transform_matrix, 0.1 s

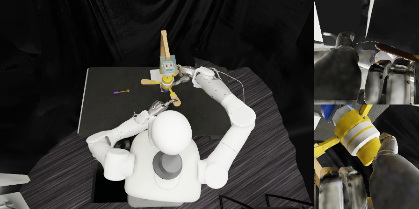R 559 -19 287, -20 67 -72, -96 -26 2, 91, tips -55 -50 201, -53 -156 200, -17 -80 100, 3 -81 93, 21 -87 83. L 376 -48 221, 20 -95 -23, 78 1 63, 85, tips -48 57 200, -48 157 199, -13 80 100, 8 81 93, 26 87 83. Camera 1 43 1275, 35 2 -94, 9 -100 1
right matrix: 0.177 -0.964 -0.198 0.559 -0.698 -0.265 0.665 -0.019 -0.694 0.021 -0.720 0.287; gripper: 0.091; thumb: -0.055 -0.050 0.201; index: -0.053 -0.156 0.200; middle: -0.017 -0.080 0.100; ring: 0.003 -0.081 0.093; little: 0.021 -0.087 0.083
left matrix: 0.600 0.775 0.198 0.376 0.300 0.011 -0.954 -0.048 -0.742 0.631 -0.226 0.221; gripper: 0.085; thumb: -0.048 0.057 0.200; index: -0.048 0.157 0.199; middle: -0.013 0.080 0.100; ring: 0.008 0.081 0.093; little: 0.026 0.087 0.083

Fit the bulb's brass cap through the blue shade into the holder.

right matrix: 0.177 -0.964 -0.198 0.560 -0.698 -0.265 0.665 -0.019 -0.694 0.021 -0.720 0.287; gripper: 0.094; index: -0.053 -0.155 0.200
left matrix: 0.760 0.648 0.051 0.344 0.332 -0.318 -0.888 -0.043 -0.559 0.692 -0.457 0.204; gripper: 0.087
